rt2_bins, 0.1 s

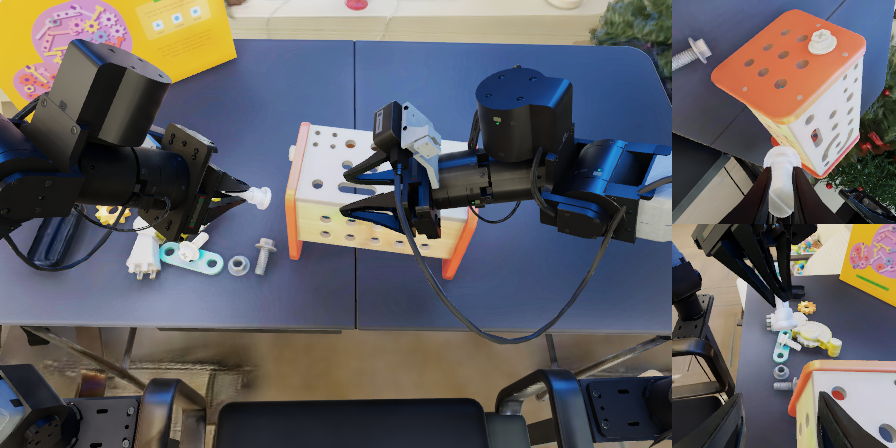R 207 16 230, 12 92 -37, 99 -12 1, 43. L 221 150 218, 34 -56 -75, 66 -42 62, 12. Camera -71 52 670, 48 -3 -88, -4 -100 1

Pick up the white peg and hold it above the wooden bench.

0 128 133 125 127 128 129 145 128 124 127 126 128 126 242
